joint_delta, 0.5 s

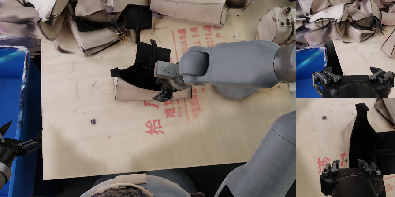R joints -125 -62 57 115 87 -18 -11, 377 -90 132, 7 34 -94, 98 -19 0, 50. L joints 129 -71 -73 -136 -27 30 32, 295 331 162, 76 -24 -60, -30 -95 1, 102. Camera 83 -38 1264, 23 -2 -97, -9 -100 0

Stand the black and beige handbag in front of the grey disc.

R470493497486493511514501
